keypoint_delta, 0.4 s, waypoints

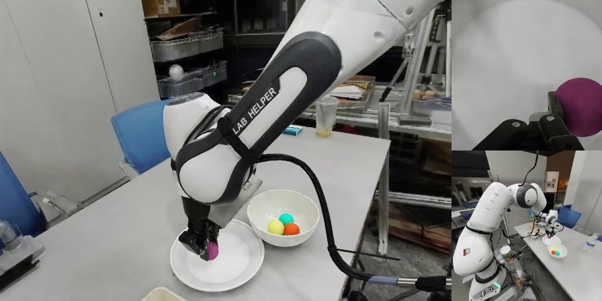R -69 461 437, 2 100 -2, -54 0 -84, 33. Camera 519, -3 45 89, 100 7 0

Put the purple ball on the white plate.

R499522501486500490502500514
